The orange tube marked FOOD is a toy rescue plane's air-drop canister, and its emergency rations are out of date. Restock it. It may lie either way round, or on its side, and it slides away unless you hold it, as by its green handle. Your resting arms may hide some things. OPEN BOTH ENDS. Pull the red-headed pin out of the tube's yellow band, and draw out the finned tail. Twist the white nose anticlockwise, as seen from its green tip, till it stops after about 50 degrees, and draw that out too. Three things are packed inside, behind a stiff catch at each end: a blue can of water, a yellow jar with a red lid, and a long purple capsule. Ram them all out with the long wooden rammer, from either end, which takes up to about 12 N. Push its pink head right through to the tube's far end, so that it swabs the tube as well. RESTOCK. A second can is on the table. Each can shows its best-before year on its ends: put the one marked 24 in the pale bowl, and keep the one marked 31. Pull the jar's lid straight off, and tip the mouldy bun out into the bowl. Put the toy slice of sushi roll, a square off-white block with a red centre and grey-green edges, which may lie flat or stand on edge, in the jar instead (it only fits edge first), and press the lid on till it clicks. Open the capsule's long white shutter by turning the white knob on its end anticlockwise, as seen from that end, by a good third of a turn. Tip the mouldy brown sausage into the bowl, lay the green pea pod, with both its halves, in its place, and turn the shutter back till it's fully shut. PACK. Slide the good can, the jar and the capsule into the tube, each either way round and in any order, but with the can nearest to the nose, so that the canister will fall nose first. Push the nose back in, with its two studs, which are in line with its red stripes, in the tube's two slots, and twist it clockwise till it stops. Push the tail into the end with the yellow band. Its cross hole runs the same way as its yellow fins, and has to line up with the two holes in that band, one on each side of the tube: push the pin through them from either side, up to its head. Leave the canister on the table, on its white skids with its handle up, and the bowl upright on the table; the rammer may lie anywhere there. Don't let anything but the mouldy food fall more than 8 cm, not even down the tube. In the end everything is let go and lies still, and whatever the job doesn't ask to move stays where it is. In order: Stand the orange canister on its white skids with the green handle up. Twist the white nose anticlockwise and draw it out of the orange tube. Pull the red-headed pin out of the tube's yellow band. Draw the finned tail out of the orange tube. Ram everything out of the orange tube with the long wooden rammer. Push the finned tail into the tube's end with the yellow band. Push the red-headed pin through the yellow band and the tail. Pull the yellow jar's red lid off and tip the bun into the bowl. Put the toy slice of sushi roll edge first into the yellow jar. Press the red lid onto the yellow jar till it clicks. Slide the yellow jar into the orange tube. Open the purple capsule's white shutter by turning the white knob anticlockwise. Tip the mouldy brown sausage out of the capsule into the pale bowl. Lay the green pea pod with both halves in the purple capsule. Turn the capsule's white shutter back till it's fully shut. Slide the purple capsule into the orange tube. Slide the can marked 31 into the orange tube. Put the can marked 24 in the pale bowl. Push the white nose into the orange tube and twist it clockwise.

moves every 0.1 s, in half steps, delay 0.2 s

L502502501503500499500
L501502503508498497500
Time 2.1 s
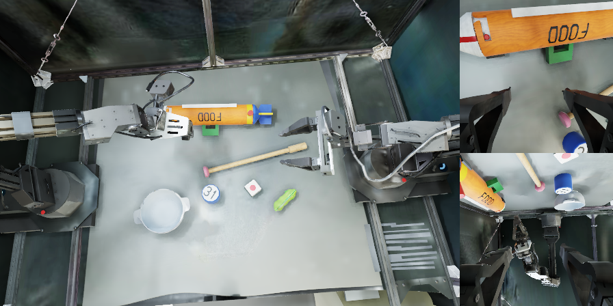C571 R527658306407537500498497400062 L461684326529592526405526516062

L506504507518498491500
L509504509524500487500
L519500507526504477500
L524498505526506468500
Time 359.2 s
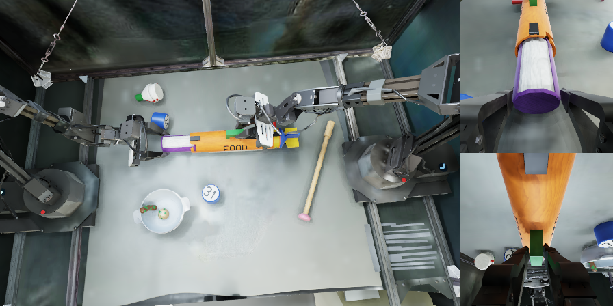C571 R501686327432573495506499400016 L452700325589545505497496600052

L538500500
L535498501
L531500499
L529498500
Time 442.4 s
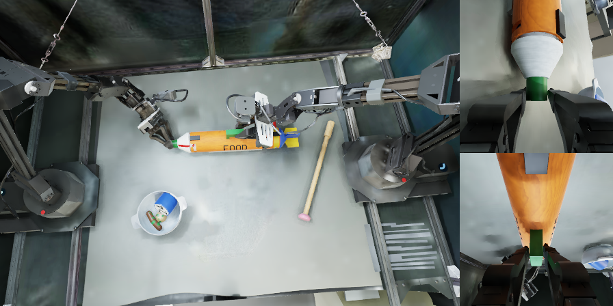C571 R501686327432573495506499400016 L453701323560552440496577563023

L506494496490502498490
L506498496505502498490
L507502499518502499490
L507502499510500498490
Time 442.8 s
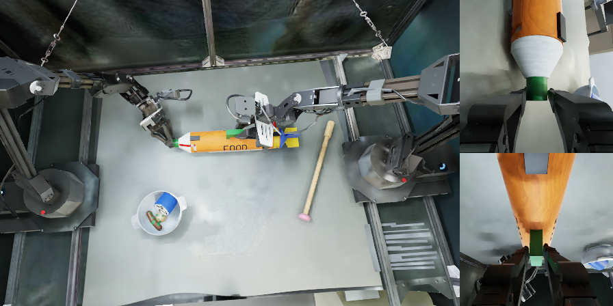C571 R501686327432573495506499400016 L453701323559550436496580560023

L509500500495500497490
L509498500490500498490
L510496502492500498490
L511496501499500497490
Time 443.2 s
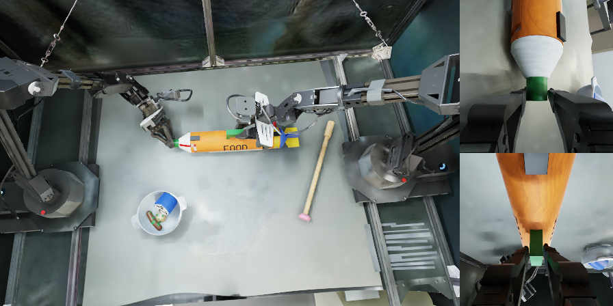C571 R501686327432573495506499400016 L454701323558550436497580560023

L512496499505498498490
L505496498505498498490
L499498497
hold
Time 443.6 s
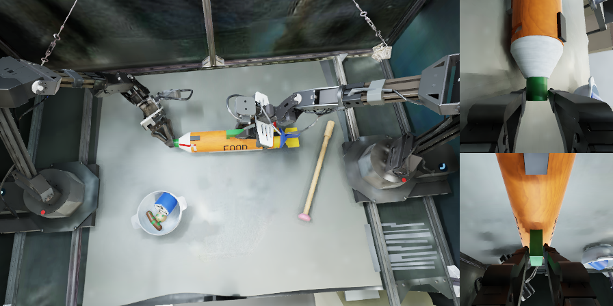C571 R501686327432573495506499400016 L454701323558550436497580560023

hold
hold
hold
L502498501504500500490
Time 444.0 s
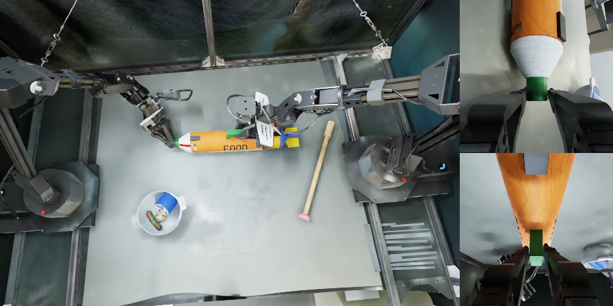C571 R501686327432573495506499400016 L454701323559550437497580560023

L504498500507500499490
L504498500522500499490
L504500502535500501490
L505500503544500501490
L505500503548500500490
L505502503548500500490
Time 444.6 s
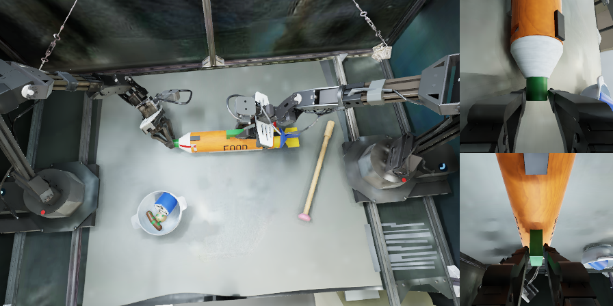C571 R501686327432573495506499400016 L454701323558562447496567574023

L505500503550500501490
L505502503550500501490
L505500503550500501490
L505500503548502500490
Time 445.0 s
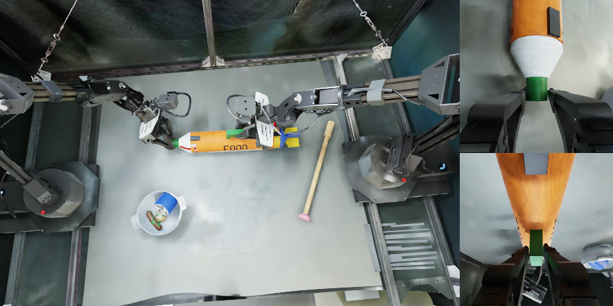C571 R501686327432573495506499400016 L454702324557574465495546589023

L505500503548502500490
L505500503548502500490
L505500503550502501490
L506498501547502500490
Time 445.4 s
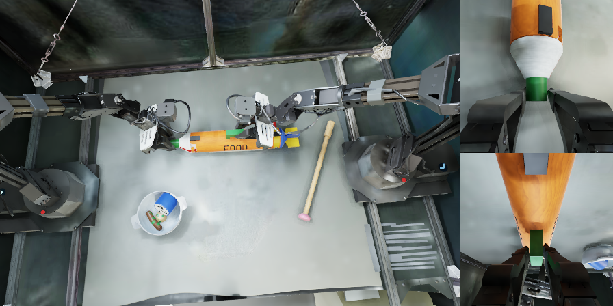C571 R501686327432573495506499400016 L454702325556582487495519598023

L506498501544502501490
L504498500527502499490
L505498498513502500490
L500498496500502500490
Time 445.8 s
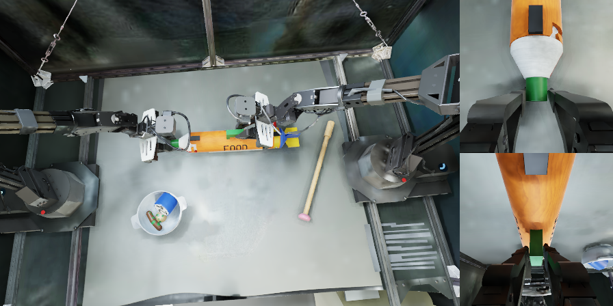C571 R501686327432573495506499400016 L454702325555583507494495600024

L497498497496502500490
L497496497
L496496498
L496498500
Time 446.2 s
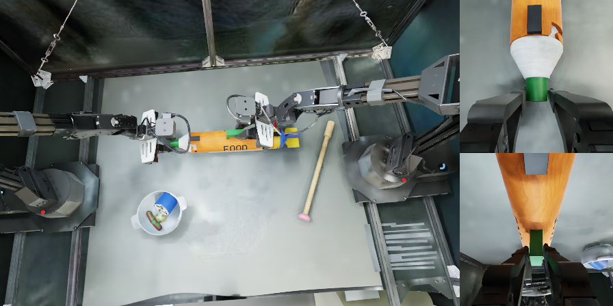C571 R501686327432573495506499400016 L454702325555583507494496600024

R500500504
R500500504
R500500504
R500500504
R500500504
R500500504
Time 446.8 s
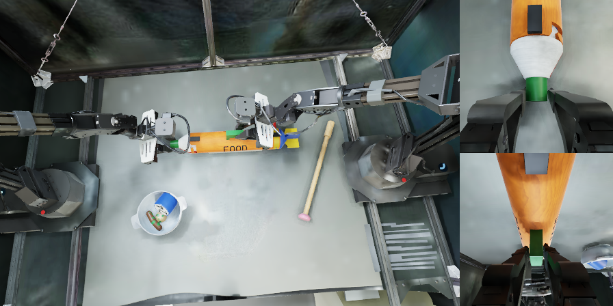C571 R501686326432573495506499400016 L453702325555583506495496600024

hold
hold
R501500503500500500529 L498500499500500500523
R501500503500500500529 L500498500500500500523
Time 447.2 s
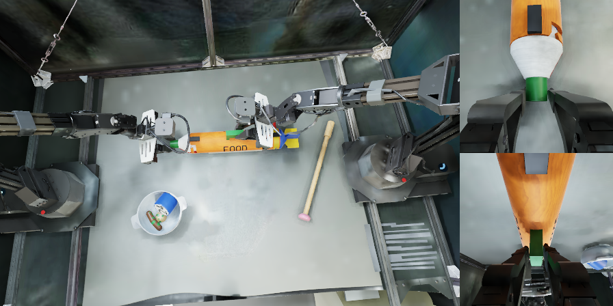C571 R501686326432573495506499400016 L453702325555583506495496600023

R499500502500500500522 L500500500500500500517
R501502503500500500505
hold
hold
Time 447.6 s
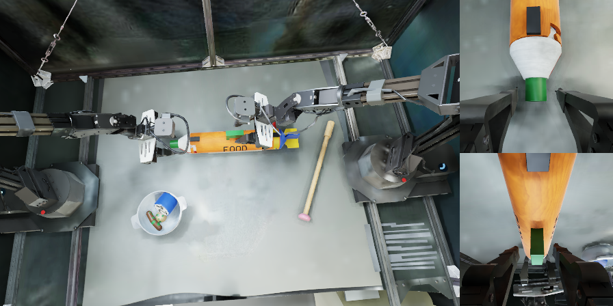C571 R500686326432573495506499400043 L453701325555583506496496600045

hold
R502502501
R502504501
R503500499 L497502501
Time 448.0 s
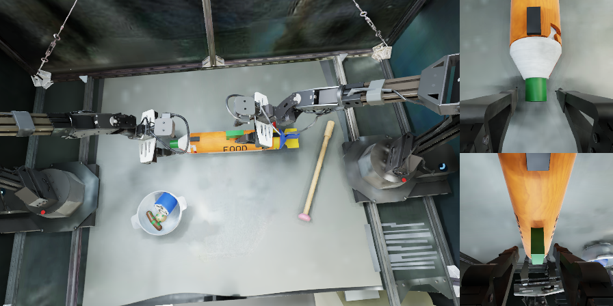C571 R500686327432573495506498400044 L453701325556583506496496600045

hold
R513490500 L492488498
R522478499 L487472499
R537452502 L479446497
R548438500 L473430496
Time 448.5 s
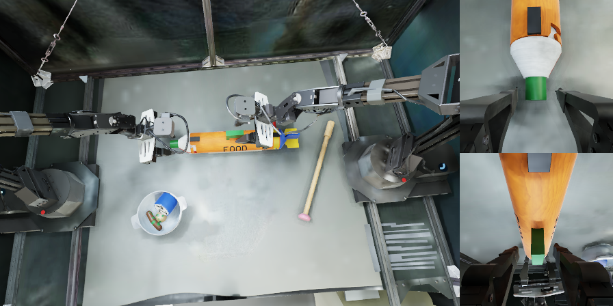C571 R501684327432573495506498400044 L453699324556583506495497600045

R546426501 L474418499
R537420502 L479412501
R524430500 L491422509
R511440505 L499436511504500500500
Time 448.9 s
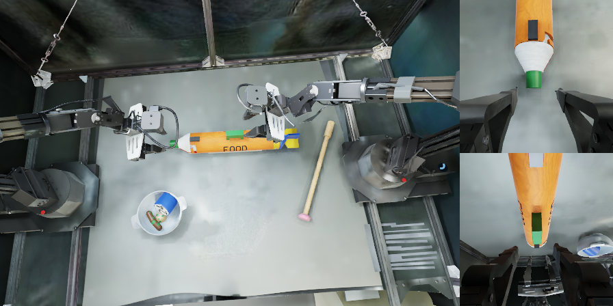C571 R508672327432573494506497400044 L448687323555583504495498600045

R503464503 L502462510
R501482503 L507478510
R501490503 L507488508
R499492502 L509490509
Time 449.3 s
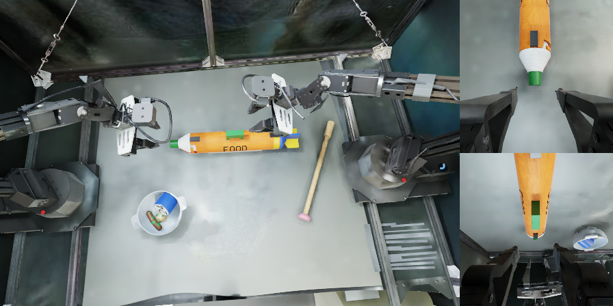C571 R509665327432573494507498400044 L447680323555584505496497600045

R497494501 L507492508
R498494504 L507492508
R498494504 L507492508
R497494501 L508492506
R497492501 L507492508
R497494501 L507492508
R497492501 L507492508
R497492501 L506494505
R497494501 L506494505
R497494501 L506494505
R497494501 L506494505
R497494501 L506494505
R497494501 L506494505
R498494504 L505496504
